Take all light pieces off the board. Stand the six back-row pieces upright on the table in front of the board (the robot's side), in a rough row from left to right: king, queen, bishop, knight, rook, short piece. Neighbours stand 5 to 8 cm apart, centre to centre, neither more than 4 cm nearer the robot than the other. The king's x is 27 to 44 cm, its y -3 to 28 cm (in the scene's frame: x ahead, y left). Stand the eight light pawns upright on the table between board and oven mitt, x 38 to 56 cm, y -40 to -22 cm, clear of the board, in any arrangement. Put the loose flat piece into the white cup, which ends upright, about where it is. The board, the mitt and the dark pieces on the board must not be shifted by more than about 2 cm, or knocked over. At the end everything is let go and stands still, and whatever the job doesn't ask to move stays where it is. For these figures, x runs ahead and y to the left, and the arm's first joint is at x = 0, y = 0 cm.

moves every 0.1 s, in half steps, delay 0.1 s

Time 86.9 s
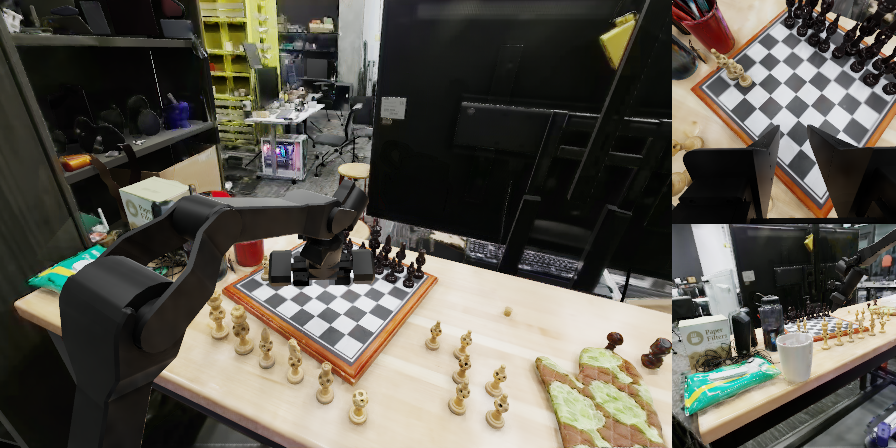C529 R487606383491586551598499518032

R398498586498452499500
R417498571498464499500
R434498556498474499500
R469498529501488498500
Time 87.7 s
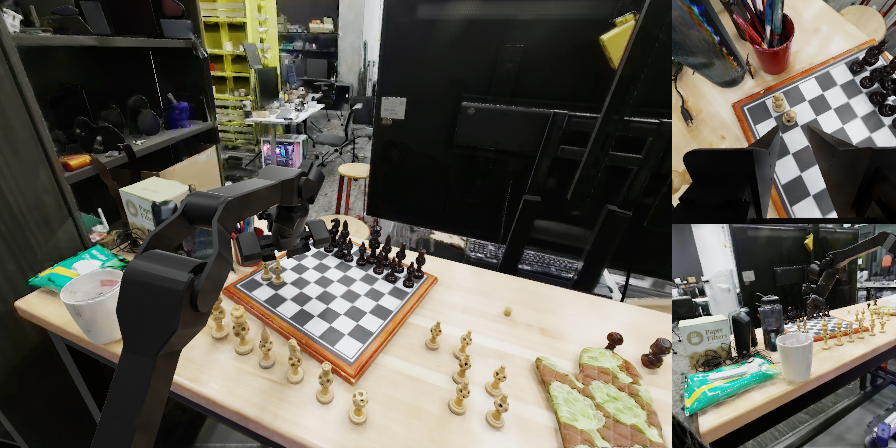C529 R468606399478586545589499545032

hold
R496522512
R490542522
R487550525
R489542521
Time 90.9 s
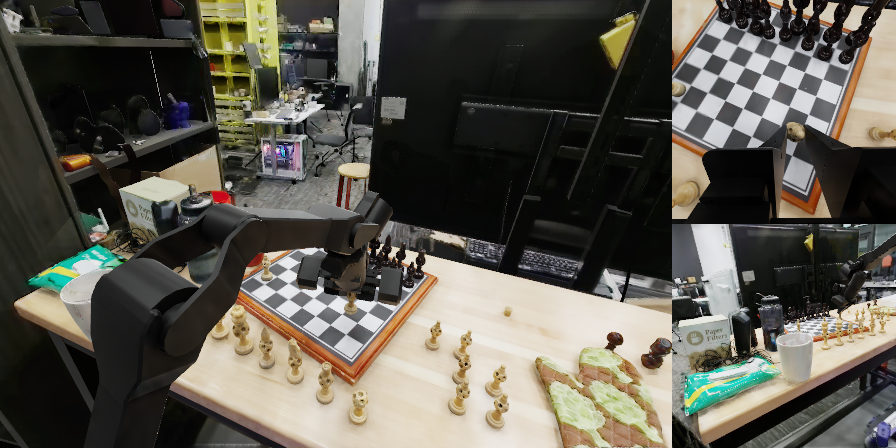C529 R514611372517586548595499468016

R617512420500564500490
R617516420500562500490
R606522429500552500490
R593528436500542500490
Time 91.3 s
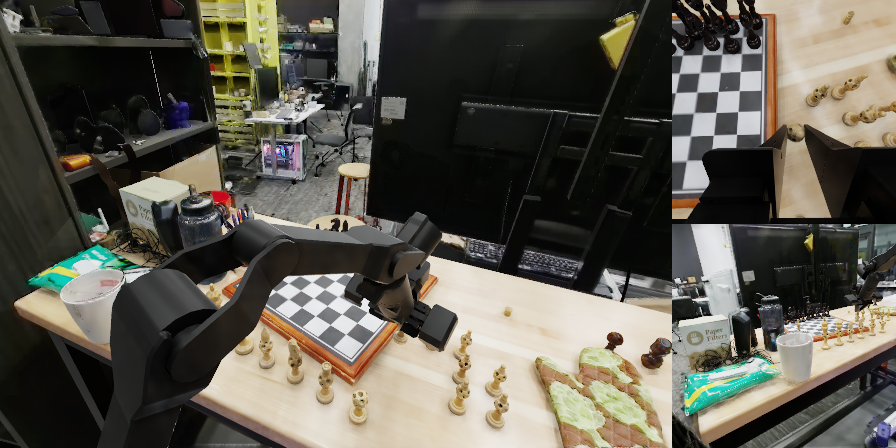C529 R537614356535587536573499431016

R555534464502524501490
R526540485502508501490
R505534498
R501524498
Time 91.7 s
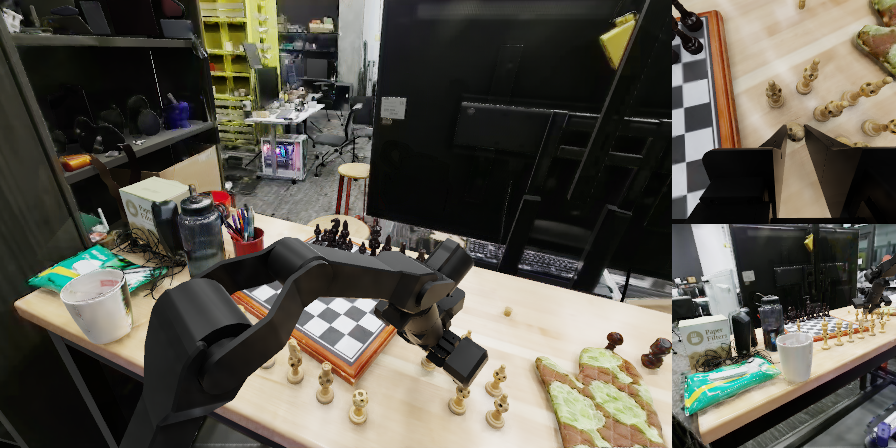C529 R544621351538586533565500424016

R500510500500500500516
R499506502498500499516
R497504501498500499515
hold
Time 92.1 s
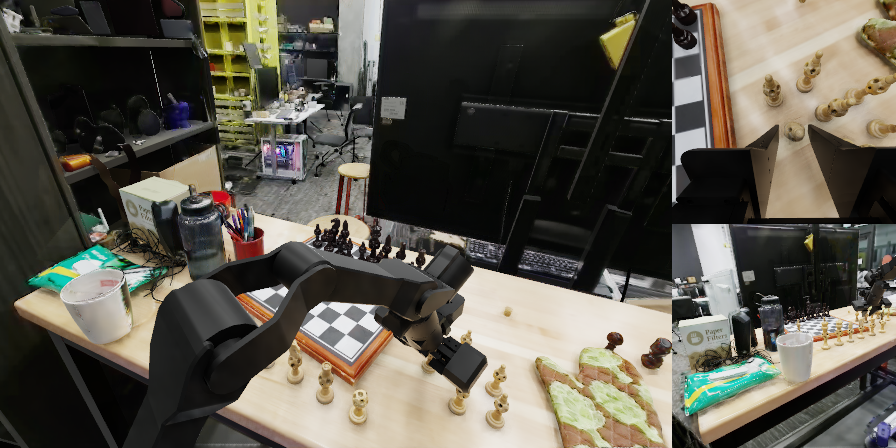C529 R544623351539586532565499424032

hold
hold
hold
R491468495
R482438486
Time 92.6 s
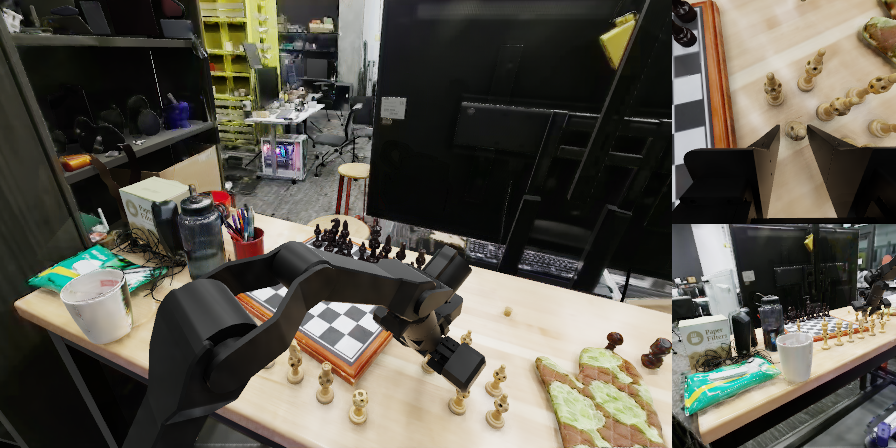C529 R544621351538587532565499424031

R465422497502496501500
R450428512502490501500
R418456543501480498500
R393482565501472498500
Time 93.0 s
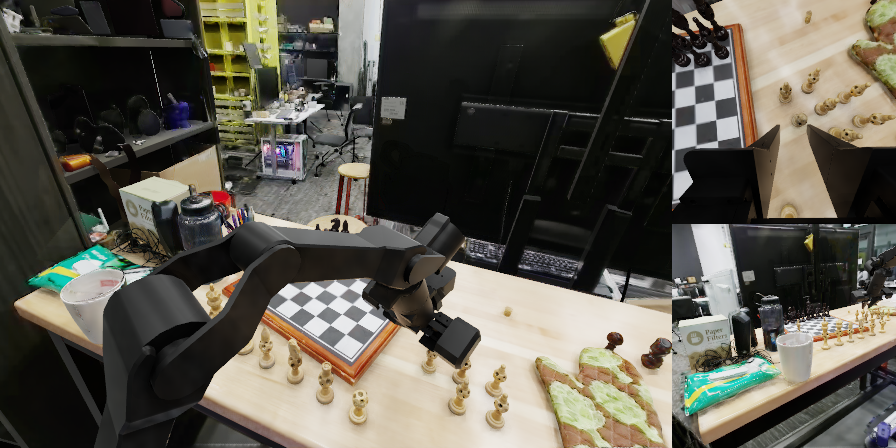C529 R534607353537586535570499428031

R380498577501468498500
R380502577503468499500
R380502577504468497500
R378502576504466497500
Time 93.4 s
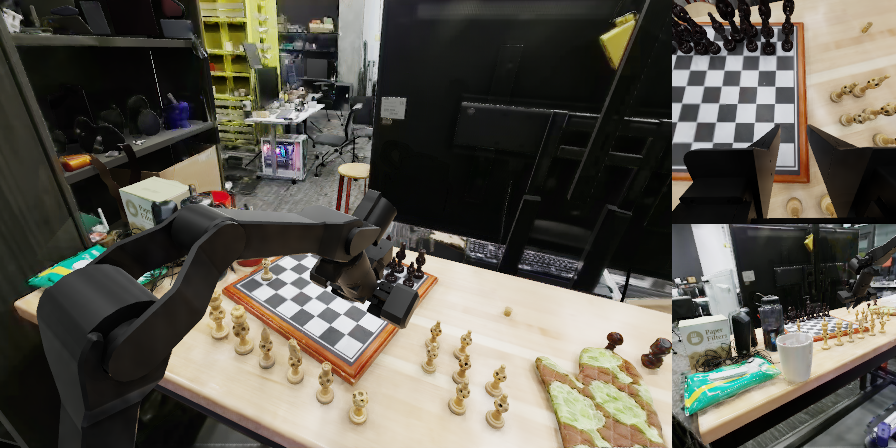C529 R510607369529585544584499446031

R378502576504466497500
R379500574504466497500
R378500576503468499500
R380498577503470499500
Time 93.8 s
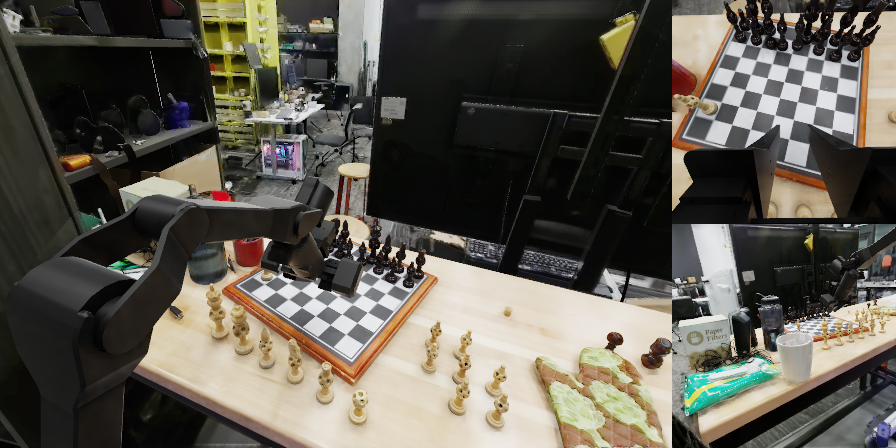C529 R486607384519583552594499467031

R378498576504470500500
R379498574504470500500
R399500562503476499500
R422502549501482498500
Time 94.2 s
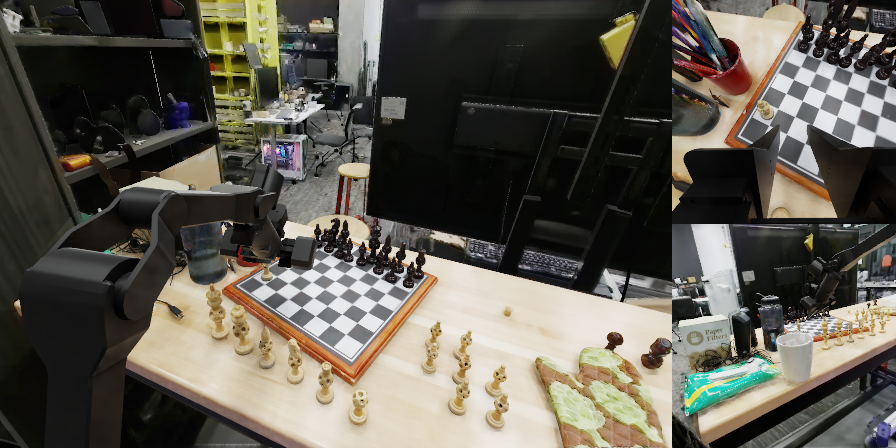C529 R462606398508582557599499487031

R462502525500490500500
R489500508
hold
hold
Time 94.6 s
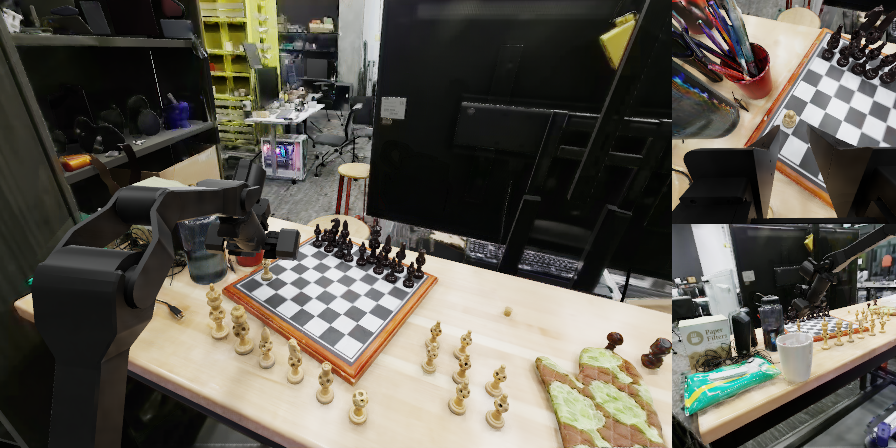C529 R458606401506582557600499490031

hold
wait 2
R500524513
R503546529
R504550531
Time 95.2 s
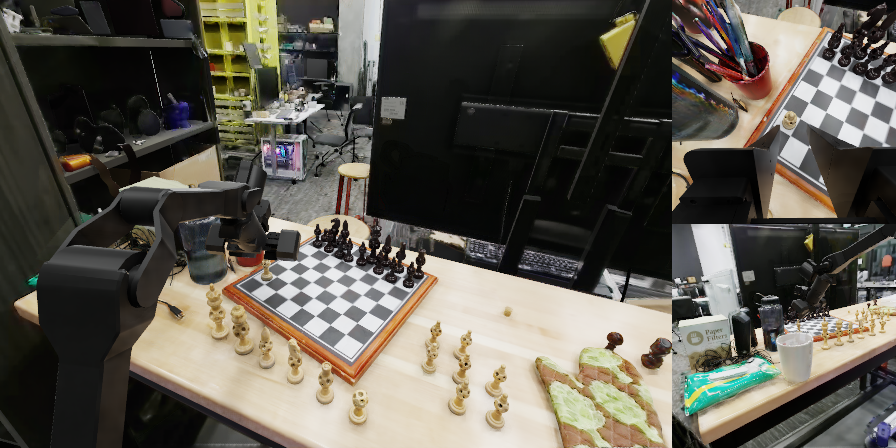C529 R458611404506582557600499491031

R504538527
R503522520
R501516514
R501508507500500500469
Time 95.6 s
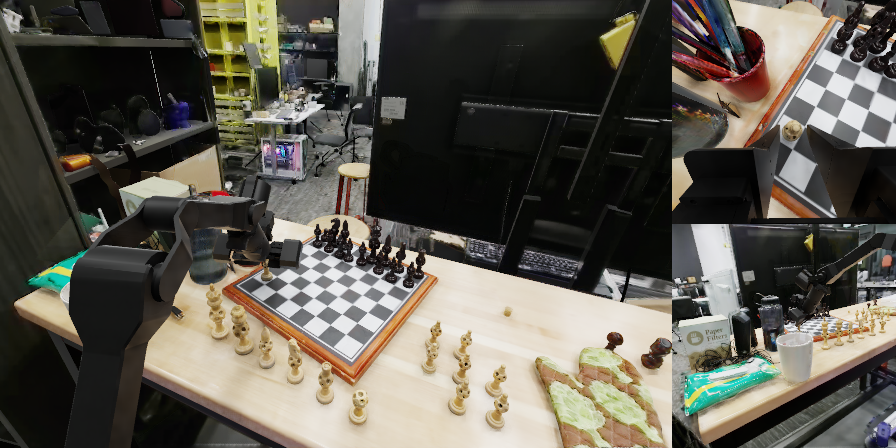C529 R459617408506582557600499491031

R501504503501500498469
R500502500500500500482
R503500499500500500484
R504488497500500500484
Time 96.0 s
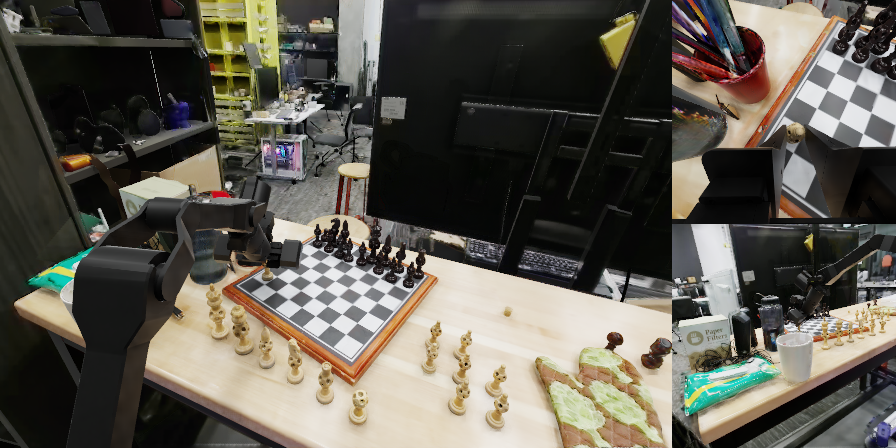C529 R458617408506582557600499491017

R505476496500500500484
R509464491
R516460486
R512474490
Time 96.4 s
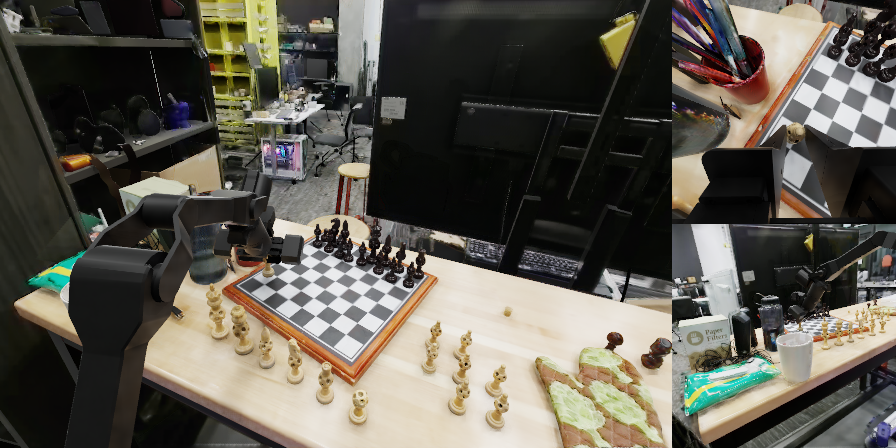C529 R460611407506582557600499491017

R505492496
hold
hold
hold
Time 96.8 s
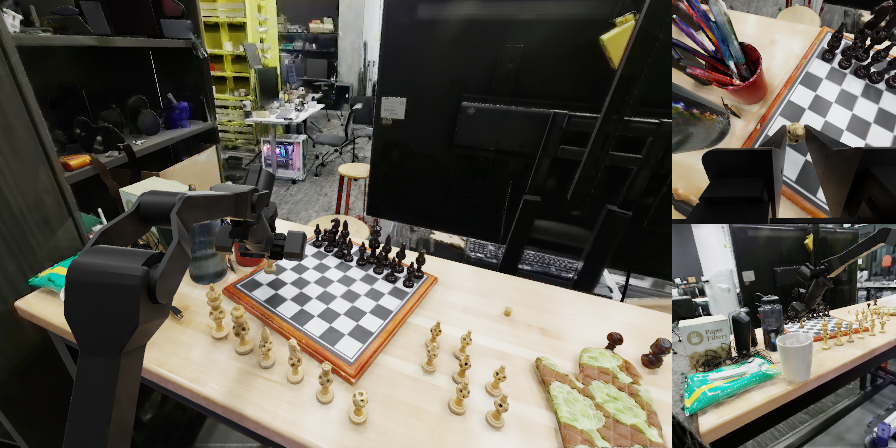C529 R461610406506582557600499491017

hold
R526500480500506500490
R549502458500512500490
R582502431500520500490
R597504416500526500490
R606504407500530500490
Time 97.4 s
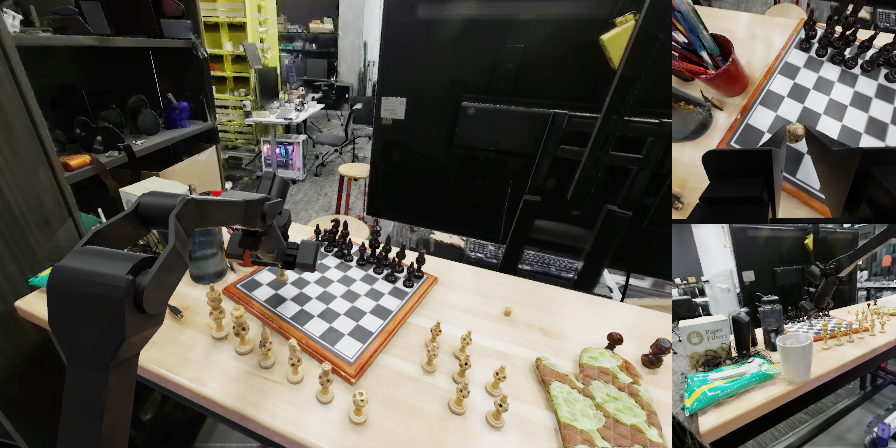C529 R475610394513582556598499479017

R608504408500530500490
R608504408500532500490
R606504407500532500490
R606504407500534500490
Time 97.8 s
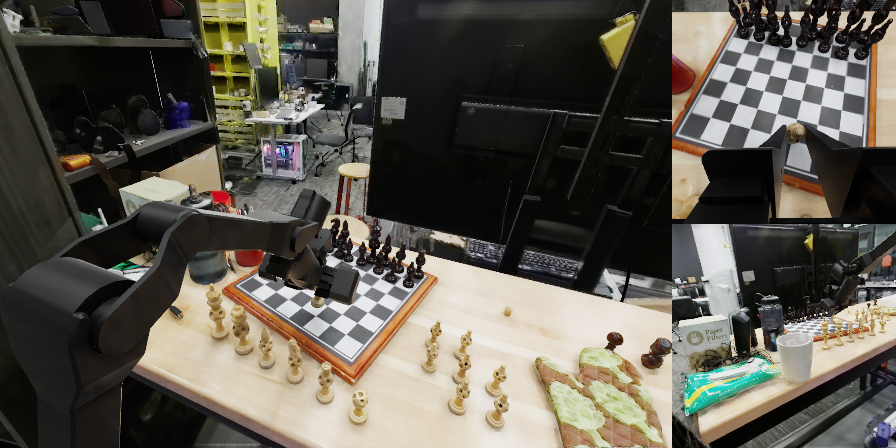C529 R496611376525582552591499459017

R608504408500534500490
R606508407500534500490
R607510405500536500490
R607512405500536500490
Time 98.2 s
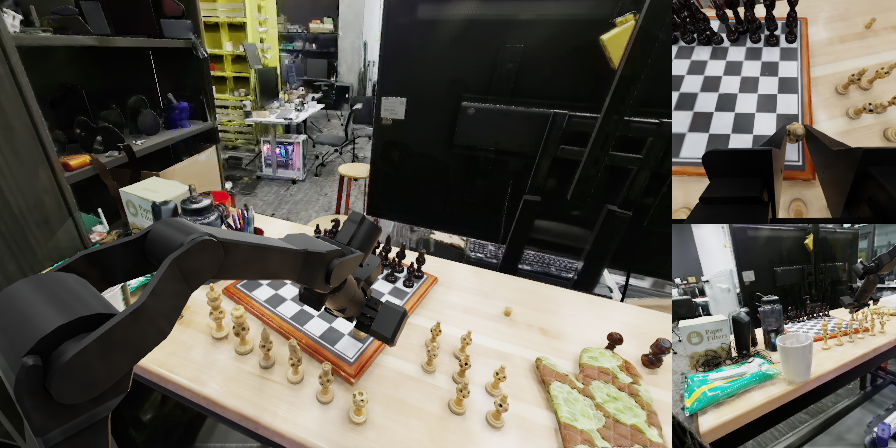C529 R517612357536582545578499438017

R606514407500536500490
R594522416500532500490
R581528428500526500490
R548534457500514500490
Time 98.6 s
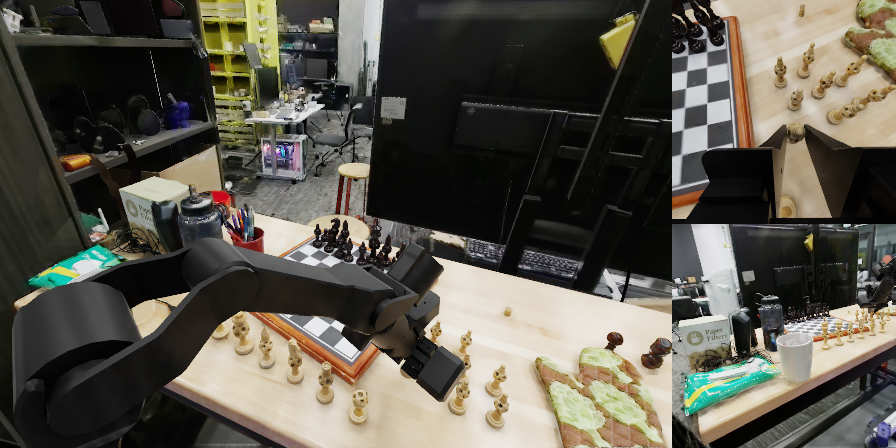C529 R536616341546582536563499422017

R522538480
R505534496
R503524499
R503510499500500500516
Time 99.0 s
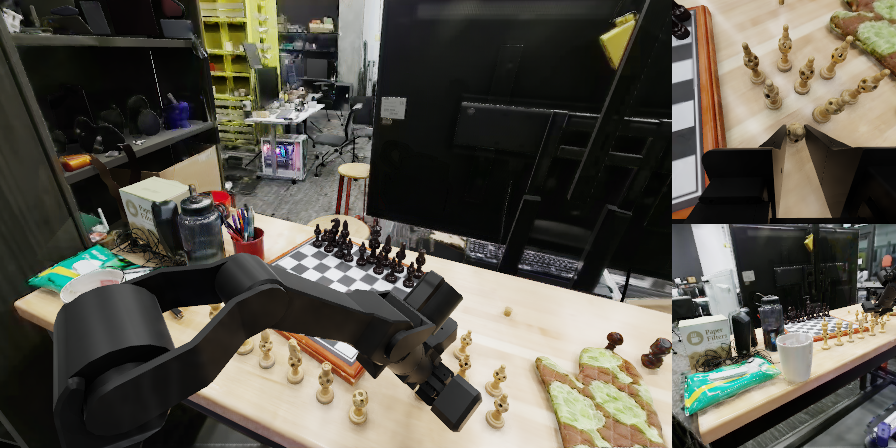C529 R539622338547581535561499421017

R500504500500500500516
R498504499499502502515
hold
hold
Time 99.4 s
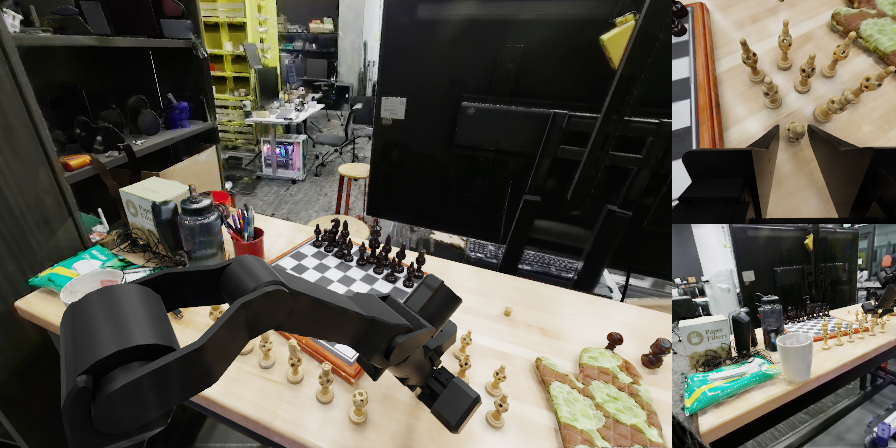C529 R539623338546582535561499421031

hold
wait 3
R490468490
R480436482
R473392479
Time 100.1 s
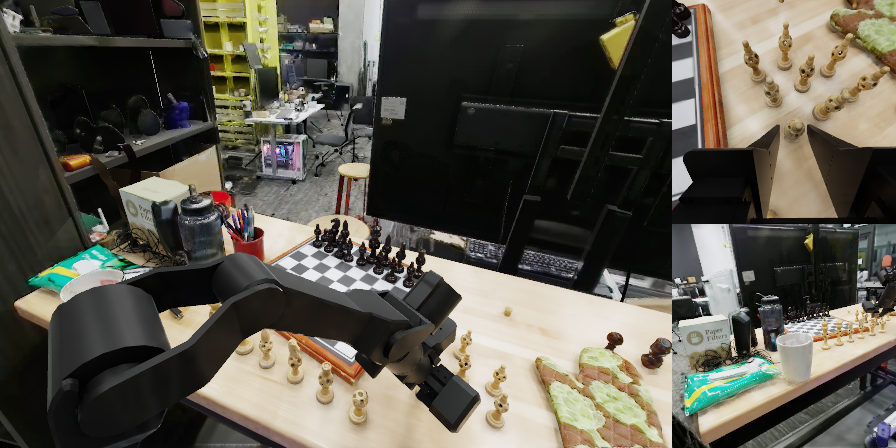C529 R537617337546582534561499420031

R467368478
R472378481500500500540
R479402484500498500540
R490452493500498500540
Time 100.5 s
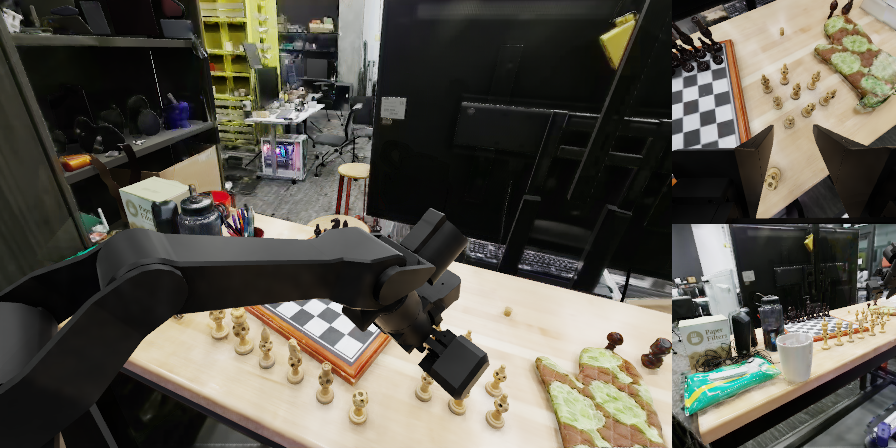C529 R533594333546582534561499420067

R496482498501500498518
R500500500500500500506
hold
hold
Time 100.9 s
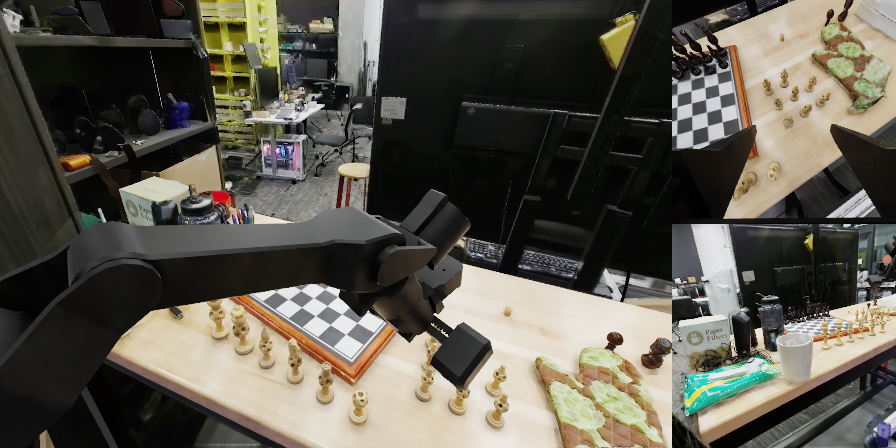C529 R532592333546582535561499421087

hold
hold
hold
hold
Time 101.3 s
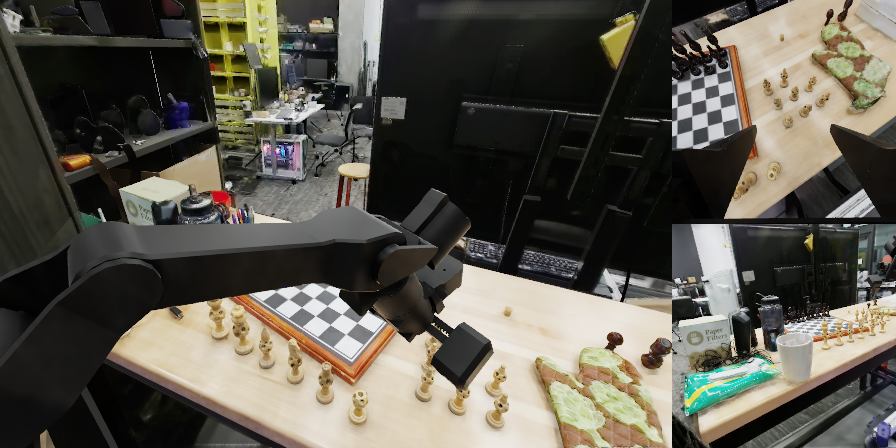C529 R532592333546582534561499421086

hold
hold
hold
hold
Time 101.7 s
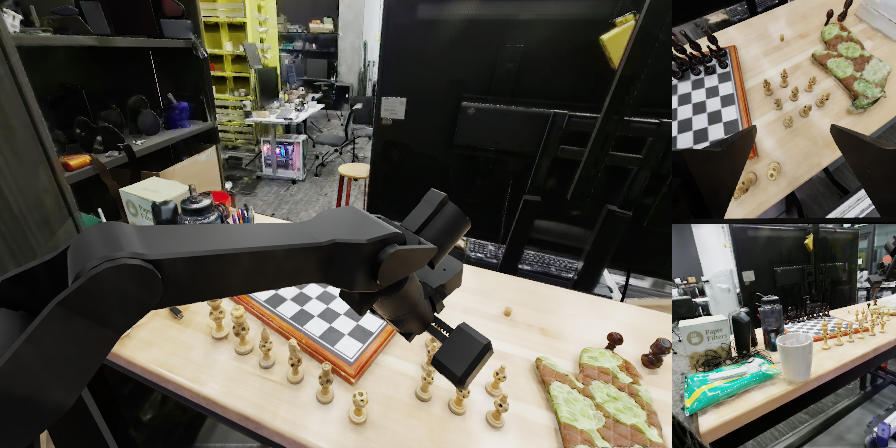C529 R532591333546582534561499421086

hold
hold
hold
hold
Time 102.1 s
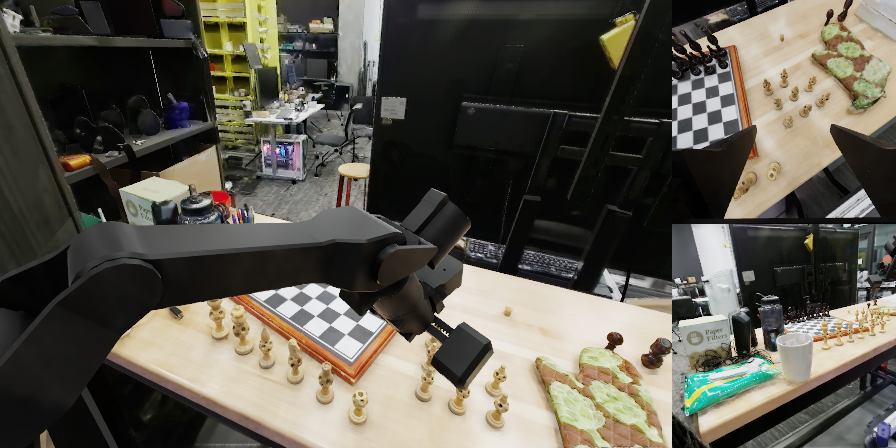C529 R532591333546582534561499421086

done
